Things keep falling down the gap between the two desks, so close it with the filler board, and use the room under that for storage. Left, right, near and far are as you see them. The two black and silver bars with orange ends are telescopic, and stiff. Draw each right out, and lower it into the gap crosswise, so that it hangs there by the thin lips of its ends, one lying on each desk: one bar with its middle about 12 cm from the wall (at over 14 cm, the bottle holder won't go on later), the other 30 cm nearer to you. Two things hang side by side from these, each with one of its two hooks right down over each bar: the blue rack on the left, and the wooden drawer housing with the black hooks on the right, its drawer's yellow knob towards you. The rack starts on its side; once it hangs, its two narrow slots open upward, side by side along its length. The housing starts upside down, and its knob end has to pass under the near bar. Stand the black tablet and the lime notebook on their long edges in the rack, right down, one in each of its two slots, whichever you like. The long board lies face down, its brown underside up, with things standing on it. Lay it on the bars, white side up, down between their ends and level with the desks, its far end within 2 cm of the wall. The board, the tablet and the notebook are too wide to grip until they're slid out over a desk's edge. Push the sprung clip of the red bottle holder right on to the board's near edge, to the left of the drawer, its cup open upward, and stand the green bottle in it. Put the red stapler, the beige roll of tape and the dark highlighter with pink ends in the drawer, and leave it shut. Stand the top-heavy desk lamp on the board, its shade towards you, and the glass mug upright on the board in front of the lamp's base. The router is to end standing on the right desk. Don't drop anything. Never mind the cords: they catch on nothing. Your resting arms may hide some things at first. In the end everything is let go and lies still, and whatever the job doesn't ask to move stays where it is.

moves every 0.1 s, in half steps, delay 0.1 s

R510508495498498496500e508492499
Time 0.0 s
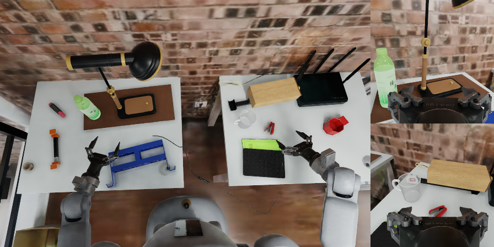C572 R616749323468560573592500540102e619715180 L416746317523524594597501476102e411718156

R538532479489494487500e528468500
R579562455478486476500e552434502
R617578432469480466500e571406510
R645582414461474459500e578384524
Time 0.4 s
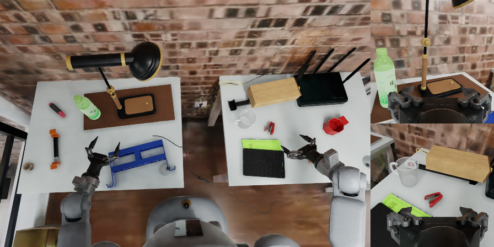C572 R625758317470570564588494548102e626706181 L416746317523524594597501476102e411718156

R661572403454468456500e578372544
R666552400450464456500e569370565
R663530404448464458500e557378582
R650508418451466464500e541394589
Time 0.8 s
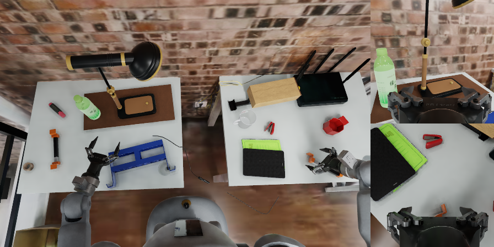C572 R656771298483593531569488571102e640682190 L416746317523524594597501476102e411718156

R623492438455470470500e527416588
R595486456464478477500e516442575
R554488478479486486500e508466548
R523498488492496495500e501486518
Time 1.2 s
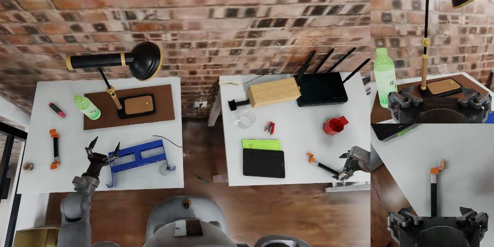C572 R677770287499600502552498586102e646666205 L416746317523524594597501476102e411718156

R505500494
hold
hold
hold
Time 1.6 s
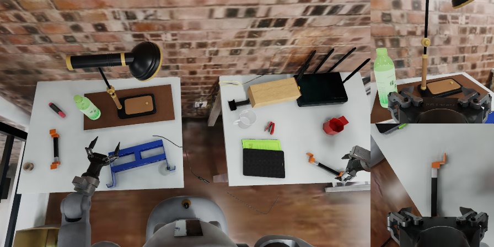C572 R679770286500600500551500586102e646665207 L416746317523524594597501476102e411718156

R500500496500500498460
R500500494500502498460
R496500498500502500460
R498498502500500500473
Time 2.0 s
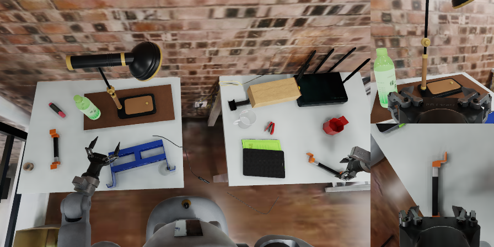C572 R679770285501600500552500586067e646666206 L416746317523524594597501476102e411718156

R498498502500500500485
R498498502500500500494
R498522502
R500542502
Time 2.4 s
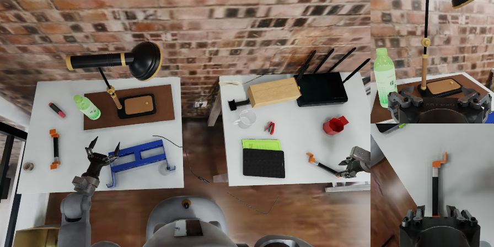C572 R679771285501600500552499586047e646665207 L416746317523524594597501476102e411718156

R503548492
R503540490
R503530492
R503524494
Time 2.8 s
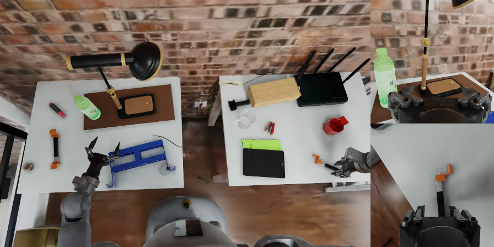C572 R679779286501600501552499586047e646663211 L416746317523524594597501476102e411718156

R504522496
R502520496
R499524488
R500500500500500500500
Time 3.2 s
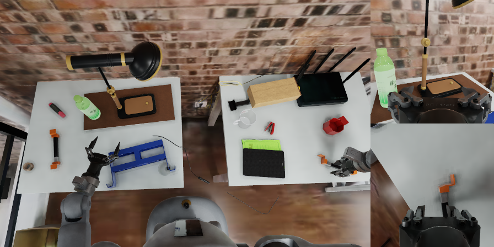C572 R679780287501600501552498585046e646662214 L416746317523524594597501476102e411718156

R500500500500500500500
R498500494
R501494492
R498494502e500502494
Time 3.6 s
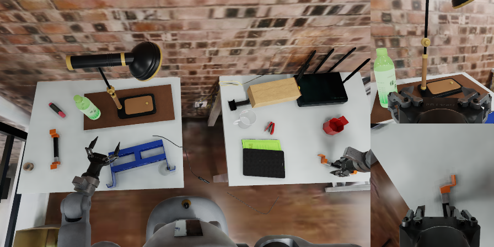C572 R679779287501600501552499585046e646662214 L416746317523524594597501476102e411718156

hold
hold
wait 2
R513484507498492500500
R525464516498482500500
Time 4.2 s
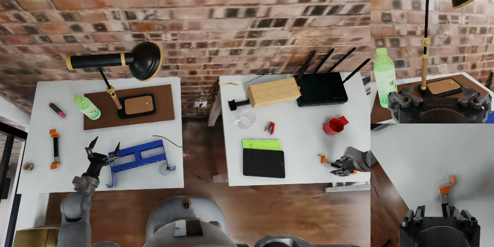C572 R679778287500600501551499586046e646662213 L416746317523524594597501476102e411718156

R534452525500478498500
R534452525500480500500
R521472516500490500500
R511488509
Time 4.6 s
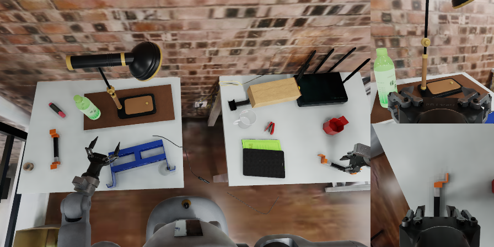C572 R684771291500600500538500592046e646660217 L416746317523524594597501476102e411718156

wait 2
R502498500
R502498498500504498500
R502522498
R496542500
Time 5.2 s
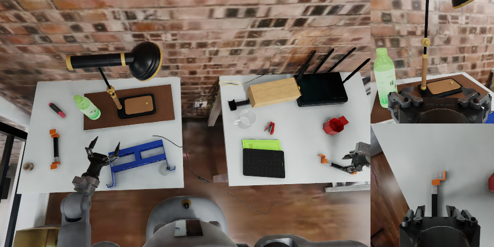C572 R685770292501600501539499592046e646659218 L416746317523524594597501476102e411718156

R502546494
R505538492
R505530494
R503526494
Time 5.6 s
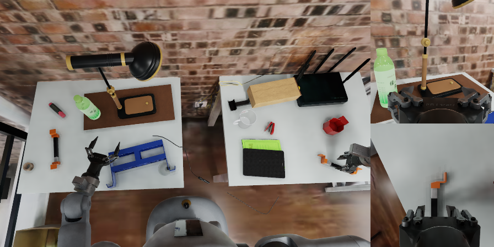C572 R684778292500600501539499592046e646658223 L416746317523524594597501476102e411718156

R502520496
R502518496
R504516498
R504516496
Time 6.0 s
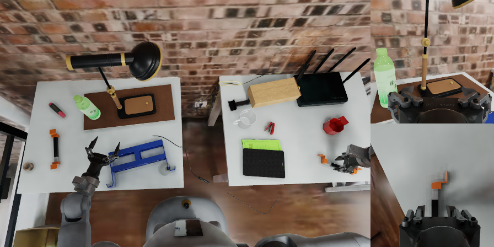C572 R684782292500600500539499592046e645658226 L416746317523524594597501476102e411718156

R504516496
R502512496
R502506498500500500460
R502502500500500500460
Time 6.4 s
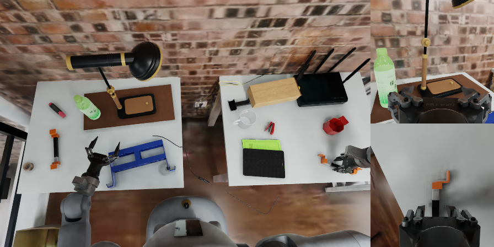C572 R684784291500600500539500592041e645658228 L416746317523524594597501476102e411718156

R502500498500500500465
R500500500500500500484
R502500500500500500485
R502500498500500500485
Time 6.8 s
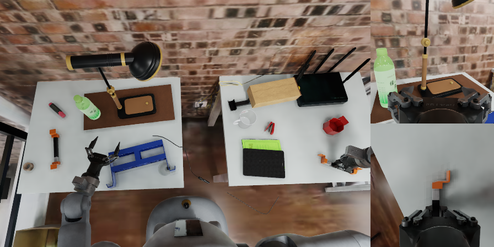C572 R684784291500600500539500592016e645658228 L416746317523524594597501476102e411718156

R500500498
R500500500
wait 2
R500488500
R500476500
R498444502
R497418506
R495444516
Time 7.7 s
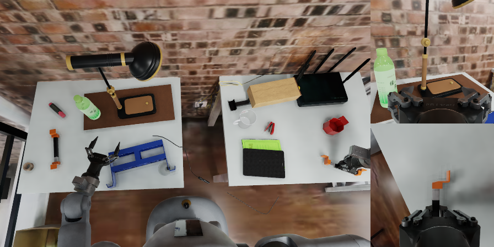C572 R685777289501600498539501592016e646658223 L416746317523524594597501476102e411718156

R493480517
R496496504
hold
hold
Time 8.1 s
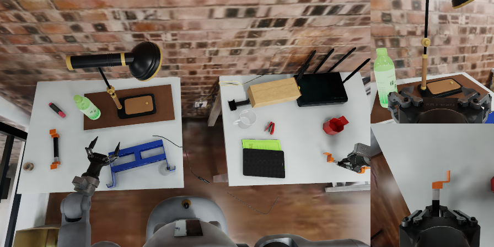C572 R685772291500600500539500592016e646659219 L416746317523524594597501476102e411718156

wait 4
R498500502e500502496
R491502509506498500490e500508480
R476504520516496501490e503518460
R457504536524496502490e501530442
R436500557530492504490e497546436
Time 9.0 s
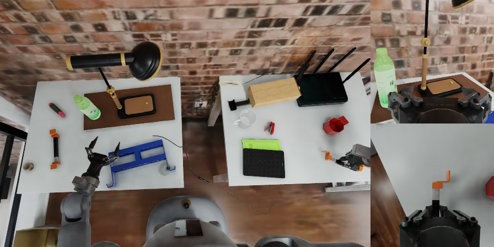C572 R682772294500600508538492592016e646663214 L416746317523524594597501476102e411718156

R411492588541488505490e493570434
R378480624551486506490e485592439
R351456645555482508490e476604454
R335426662559480507490e470612474
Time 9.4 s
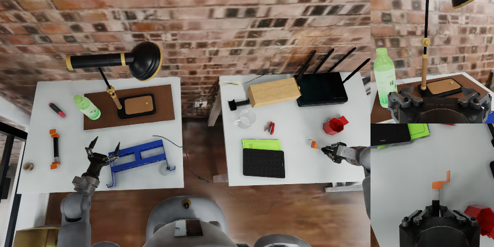C572 R664770312497593536531467589016e644677202 L416746317523524594597501476102e411718156

R321390671565482507490e463616493
R315358666567480507490e459612511
R317332645565480507490e456604530
R335322620561484507490e457590540
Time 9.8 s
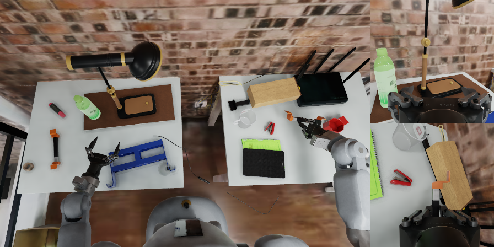C572 R629747345487569571522432570016e637699201 L416746317523524594597501476102e411718156

R361330590553488506490e461570543
R396362559540490503490e469550537
R438412531524494502490e482528524
R477464510510498501490e493510509
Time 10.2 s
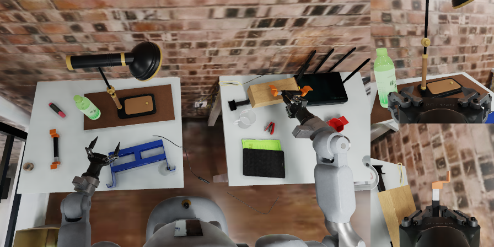C572 R602715362478540589519413545016e630712209 L416746317523524594597501476102e411718156

R498492500
R504498498
R504498500
R506498500
R506498500
R506500500
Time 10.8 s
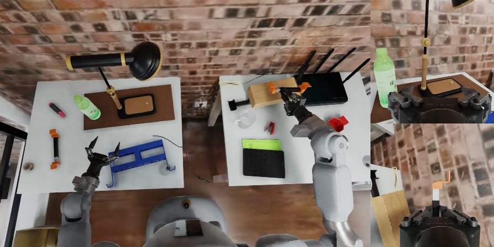C572 R601714362477540589519412544016e629713210 L416746317523524594597501476102e411718156

hold
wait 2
R496504502e498502502
R487520507e494508504
R467544515500496500490e485520511
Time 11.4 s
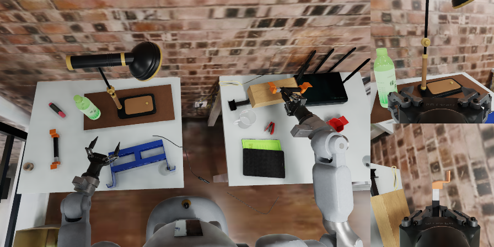C572 R602715362478539589519412543016e628714210 L416746317523524594597501476102e411718156

R444566523502492498490e477530518
R420582529502488498490e470536523
R390592529502484498490e462542529
R358596528506480498490e457544536
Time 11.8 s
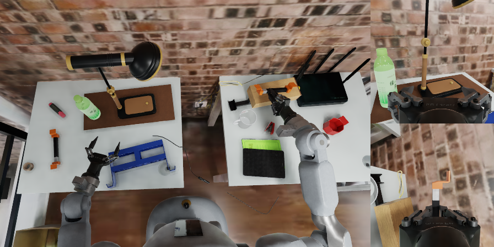C572 R590728367474538589514410542016e624720213 L416746317523524594597501476102e411718156

R321594523508474497490e449546540
R290592511508466497490e444546549
R261576499512460497490e440542553
R240562481516456497490e436538557
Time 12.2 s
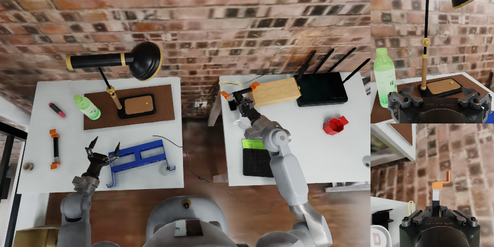C572 R553746371457532585503407537016e613728222 L416746317523524594597501476102e411718156

R222548457518452497490e433534560
R216534433520450496490e433528562
R222520410522448498490e433522562
R238510389522446498490e435516560
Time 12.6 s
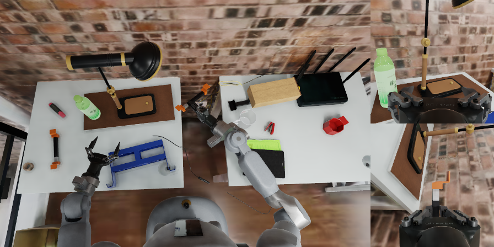C572 R497754360432522570490403521016e600735234 L416746317523524594597501476102e411718156

R265506377522448496490e438510555
R297500374522452496490e444506551
R331500377520456498490e451502544
R371502392516464499490e459500535
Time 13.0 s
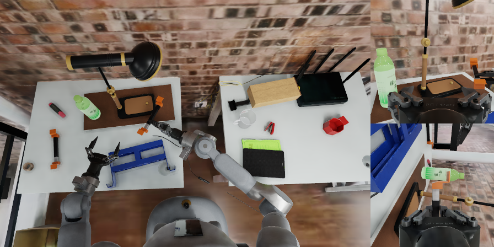C572 R453755335411514544484401499016e588737244 L416746317523524594597501476102e411718156

R411504417510474497490e470498527
R448500450506484500490e483498515
R478498480504494500490e493498507
R496502496
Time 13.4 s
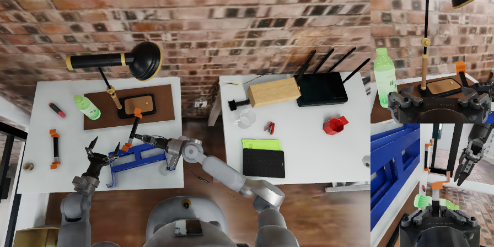C572 R437755321406512530484402490016e583737248 L416746317523524594597501476102e411718156

hold
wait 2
L505502492e489486493
L520508470496504500500e460448477
L542516446490510497500e427404468
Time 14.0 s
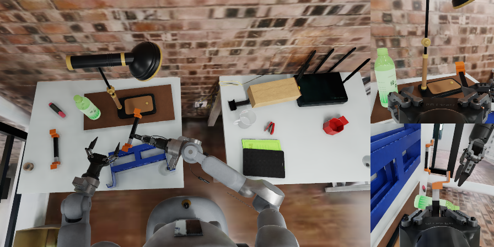C572 R437756321406513530484402490016e583737249 L417746316523524594597501476102e408714154

L558524429485512493500e412376473
L568532422481512490500e413368489
L564532429481510488500e426386504
L544522452485506491500e455426510
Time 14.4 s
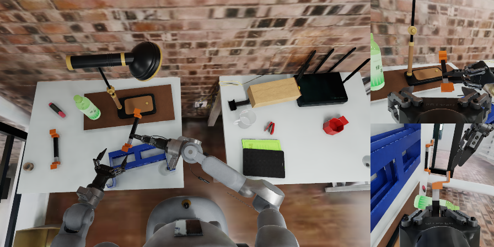C572 R437755321406513530483402489016e583737249 L427751302530532590595492470102e393693150

L520510478494502497500e482470505
L508500495
hold
hold
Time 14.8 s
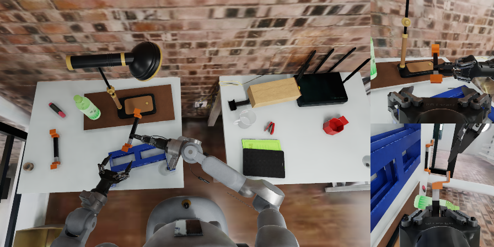C572 R437755321406513530483402489016e583737249 L431753298533535588595488470102e388685151

hold
L500500500500500500460
L496502502500498498460
L506514528500498498464
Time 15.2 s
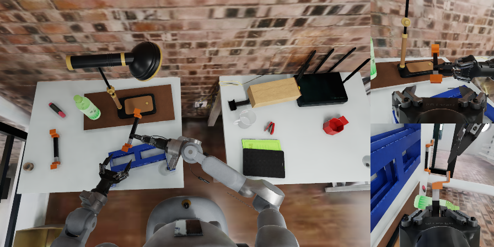C572 R437755321406513530483402489016e583737249 L431753298533535588595488470073e387687153

L517522555500498500483
L519522557500500500493
L516520547
L511522541
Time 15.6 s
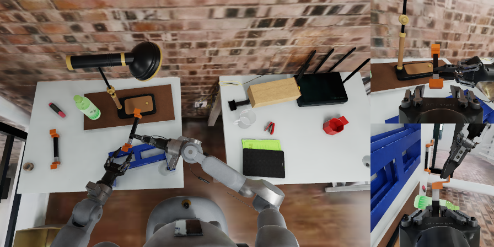C572 R437755321406513530483402489016e583737249 L435757307532534588595487470056e385693160

L506514526500500500460
L499506508500500500460
L496504500498500500460
L500500500498500500471
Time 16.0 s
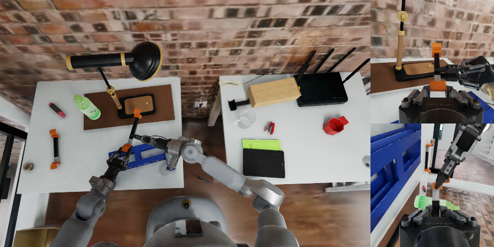C572 R437756320406513530483402489016e583737249 L436759311532535588595487470030e384698164

L500500500500500500471
L500500500500500500471
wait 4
L497504482
L491508465
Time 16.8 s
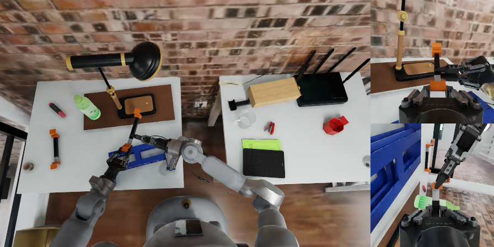C572 R436756320405513530483402489016e583737249 L435759311532535588595488470030e384697163

R502500504 L488510455
R502500506 L488510455
R502500506 L491510459
R502500506 L493508464
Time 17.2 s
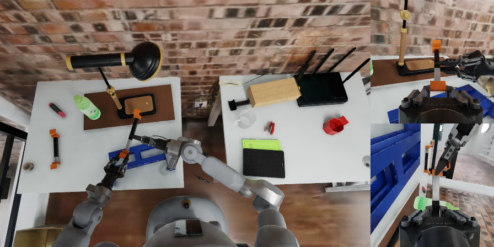C572 R436755320405513529483402489016e583737249 L433760302532534588595488470030e386692157

R502500506 L494508470
R502500504 L497506482
R502500504 L499506484
L497506484
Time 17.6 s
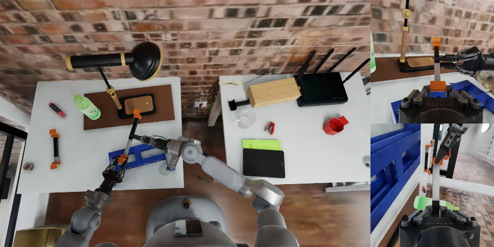C572 R436755320405513530483402489016e583737249 L432761298532535588595488471030e387689154

L497506482
L497506482
L497506482
R502502504 L498508480
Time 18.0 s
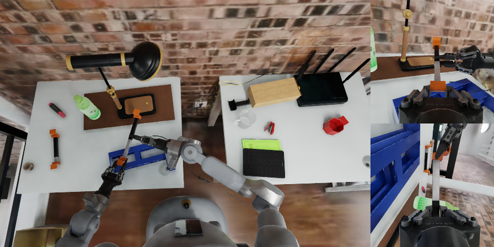C572 R436755319405512529484402489016e583737249 L431761296532534588595488471030e388687152

R505502508 L499508484
R507502511 L501508490
R507502513 L503508492
R507502513 L503508492
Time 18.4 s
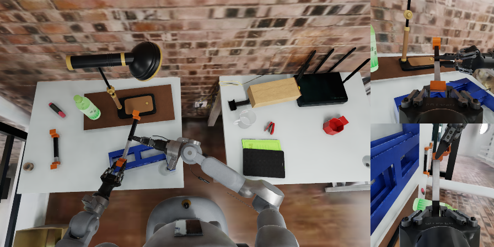C572 R435755318405512529484402489016e583737248 L430761295532534589595488471030e388686151

R507502513 L503508492
R507502513 L503510492
R507502513 L503510492
R507502513 L503508492
R507502513 L503508492
R507502513 L503508492
R507502513 L503510492
R507502513 L503510492
R507502513 L503508492
R507502513 L503508492498502500522
R507502513 L503508492498502500522
R507502511 L502508494498500500519
R495502488 L498504498500498500506
R495502488
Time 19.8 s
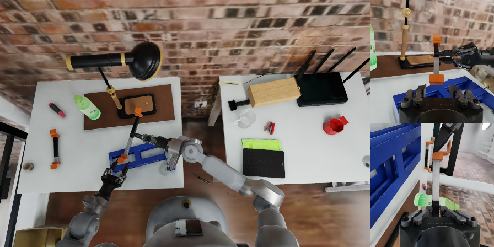C572 R437755322406513531483402489016e583737249 L431762294532535588595487470050e388686151

R495500490
R496500494
R498500496 L490490477
L482482457
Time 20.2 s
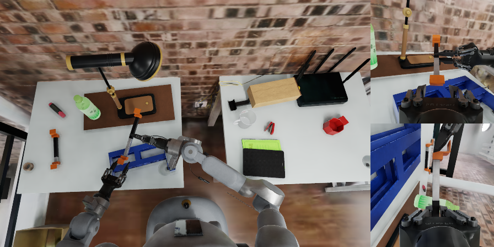C572 R437755321406513530483402489016e583737249 L430762293532535588595487470050e389685150

L482482453
L492486477
L494490480
L494486478
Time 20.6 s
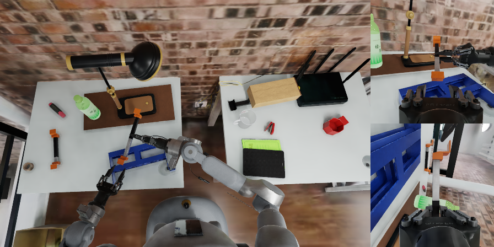C572 R437755321406513530483402489016e583737249 L427759286532535588595488471050e392678145

L492490477
L495490482
L495492486
L497492488
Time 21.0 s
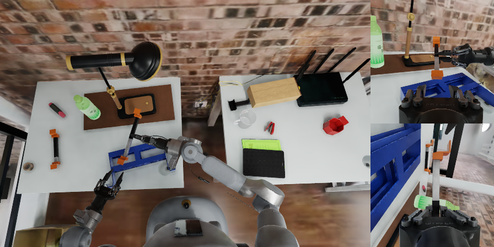C572 R437755321406513530483402489016e583737249 L426758281532535588595488471050e394674143

L497490488
L497490488
L497492488
L500494494
